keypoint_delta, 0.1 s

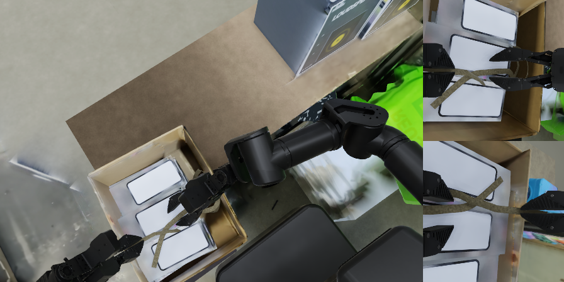R -99 1010 52, -55 73 -40, -60 -2 80, 36. L -195 943 -23, 40 87 30, 60 0 -80, 5. Camera 1262, 0 97 26, 100 0 0

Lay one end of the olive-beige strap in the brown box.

R500501500478499530522500472 L500500500498500504503500497
